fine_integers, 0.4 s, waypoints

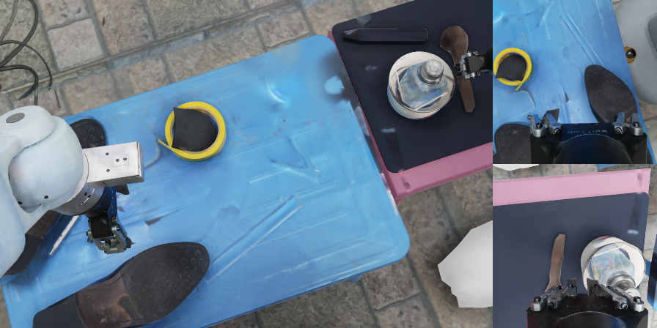R 418 -489 47, 32 7 -94, 22 96 15, 15. L 405 92 177, -6 -16 -99, -94 35 0, 70. Camera 123 54 1196, 26 -13 -96, -46 -89 0
41772,-48862,4658,3470,27965,1639,1511,40484,9151,17730,17120,-24615,1422,7043

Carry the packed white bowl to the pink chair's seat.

41013,-50499,11723,3438,27887,1666,1529,40511,9129,17740,17124,-24616,1433,7039
